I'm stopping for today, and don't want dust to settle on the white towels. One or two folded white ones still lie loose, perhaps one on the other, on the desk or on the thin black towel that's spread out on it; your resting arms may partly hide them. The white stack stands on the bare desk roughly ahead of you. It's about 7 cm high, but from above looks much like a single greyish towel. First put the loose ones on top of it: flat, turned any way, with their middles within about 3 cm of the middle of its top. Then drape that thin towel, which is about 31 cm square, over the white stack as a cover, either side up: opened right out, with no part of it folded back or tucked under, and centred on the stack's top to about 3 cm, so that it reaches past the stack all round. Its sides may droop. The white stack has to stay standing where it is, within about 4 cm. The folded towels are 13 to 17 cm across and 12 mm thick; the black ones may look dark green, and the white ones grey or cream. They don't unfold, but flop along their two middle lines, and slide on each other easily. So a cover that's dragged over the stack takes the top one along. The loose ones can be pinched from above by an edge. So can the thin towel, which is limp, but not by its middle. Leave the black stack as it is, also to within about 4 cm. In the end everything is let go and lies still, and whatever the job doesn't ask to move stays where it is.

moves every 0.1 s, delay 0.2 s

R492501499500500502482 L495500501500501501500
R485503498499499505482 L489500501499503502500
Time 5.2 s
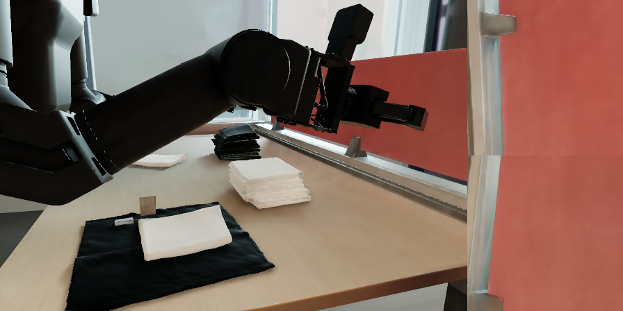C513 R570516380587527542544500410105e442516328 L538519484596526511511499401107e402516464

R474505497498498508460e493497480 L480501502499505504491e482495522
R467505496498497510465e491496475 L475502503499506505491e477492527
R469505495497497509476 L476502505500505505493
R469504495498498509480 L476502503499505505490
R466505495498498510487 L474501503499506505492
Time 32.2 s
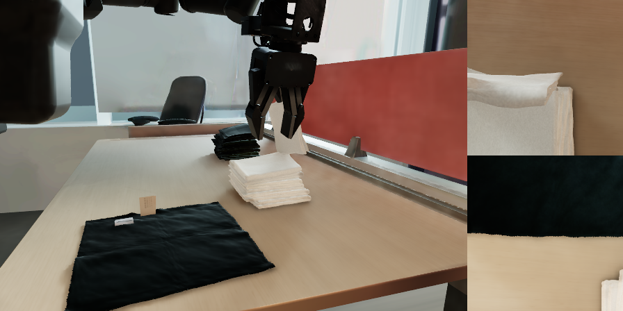C513 R516521374491597520593501537045e491439292 L534514469516598490405513470009e451436503

L482513488501501502491
L476517489501500502491
L471522488501500504491
L473524490501500504491e500504501
L474526490501500504491e501505500
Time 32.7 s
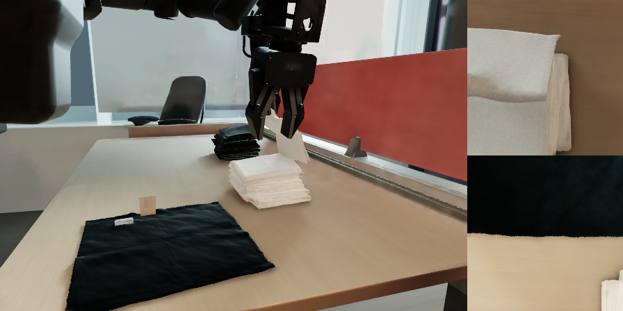C513 R516521374491597520593501537045e491439292 L523522462512599492405509471009e451439503

L474527493501500505491
L484517494501501503491
L485520495500501503491
L484524494500500503491
L481527494500500504491
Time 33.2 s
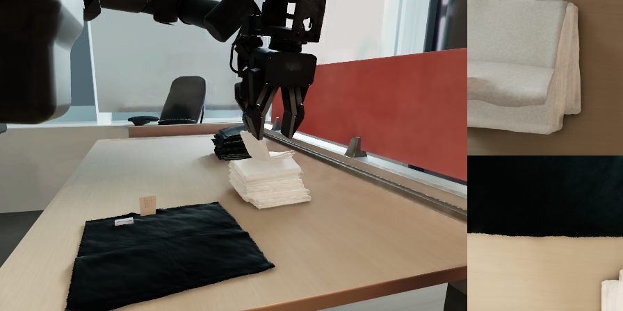C513 R516521374491597520593501537045e491439292 L514533459506600494404504471009e451443503

L487519496
L491516497500500502491
L493514497
L493514498499500502491
L494512498
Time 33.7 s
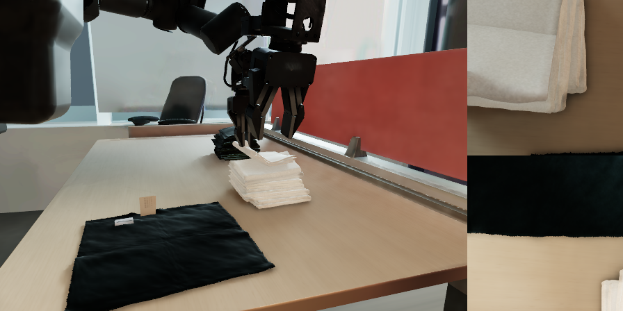C513 R516521374491597520593501537045e491439292 L508542457502600494404500471009e451447503

L496510499
L497508500
L498507500
L498508499500500501491
L498508499
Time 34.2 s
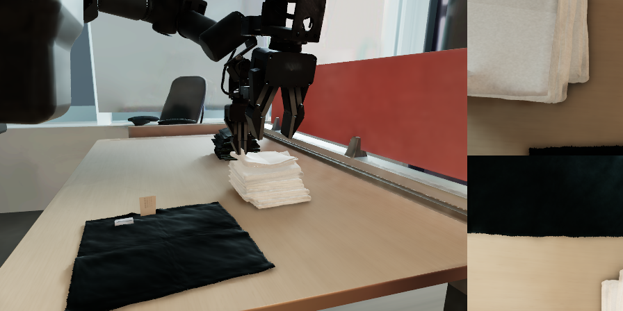C513 R516521374491597520593501537045e491439292 L506547456501600493404499471009e451450502

L498505500
L499503500
hold
hold
hold
